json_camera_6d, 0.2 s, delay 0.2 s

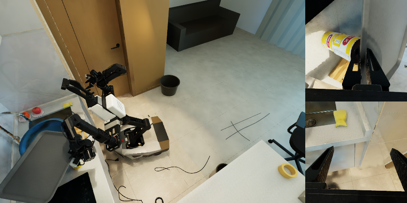R -706 -170 1595, -86 48 17, -28 -73 63, 93. L -549 378 1010, -73 60 33, -68 -56 -47, 6. Camera 1223, 0 -67 -75
{"right": {"position": [-0.706, -0.170, 1.595], "rotation": [-0.423, -0.495, -0.759, -0.277, -0.727, 0.628], "gripper": 0.093}, "left": {"position": [-0.549, 0.378, 1.010], "rotation": [0.097, 0.565, -0.819, -0.680, -0.563, -0.469], "gripper": 0.006}}

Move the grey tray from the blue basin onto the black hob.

{"right": {"position": [-0.706, -0.170, 1.595], "rotation": [-0.423, -0.495, -0.759, -0.277, -0.727, 0.628], "gripper": 0.093}, "left": {"position": [-0.519, 0.411, 0.979], "rotation": [0.264, 0.572, -0.777, -0.661, -0.479, -0.578], "gripper": 0.000}}
